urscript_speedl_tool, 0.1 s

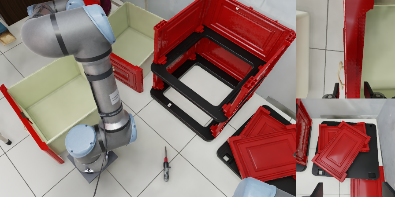R 445 616 145, 33 89 32, 71 -1 -70, 87. L -260 917 855, 29 94 -21, 59 0 81, 42. Camera 1119, 0 86 51, 100 0 0

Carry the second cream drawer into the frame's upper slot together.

speedl(in_tool([0.000, 0.000, 0.000, 0.00, 0.00, 0.00]), a=5) # right
rq_move(1) # right
speedl(in_tool([0.008, 0.002, 0.012, 0.00, 0.00, 0.00]), a=5) # left
rq_move(134) # left
